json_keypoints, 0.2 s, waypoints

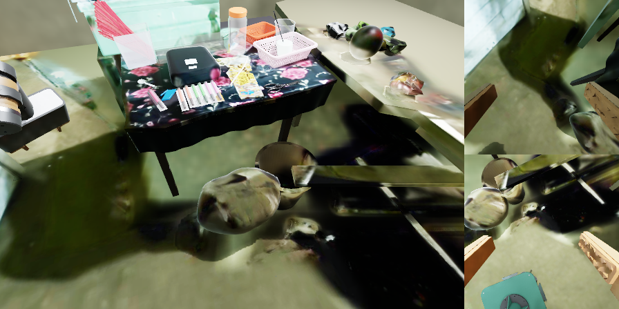R 448 -477 161, 48 -10 -87, -35 -93 -8, 72. L 734 472 147, 34 46 -82, 80 -59 0, 72. Base. Head 0 52. Camera 341 -4 545, 64 0 -76, 0 -100 0
{"right": {"points": [390.7, -465.6, 266.0, 463.8, -434.4, 165.0, 431.8, -520.3, 157.2]}, "left": {"points": [693.3, 415.9, 245.3, 771.2, 444.3, 147.1, 697.2, 498.9, 147.2]}, "base": [0.0, 0.0, 0.000], "head": [0.000, 0.900]}

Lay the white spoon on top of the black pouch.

{"right": {"points": [391.1, -467.6, 266.3, 463.7, -434.6, 165.6, 432.2, -520.5, 156.7]}, "left": {"points": [692.9, 415.9, 245.0, 771.0, 444.5, 147.1, 697.0, 499.1, 147.1]}, "base": [9.7, -3.1, 0.001]}
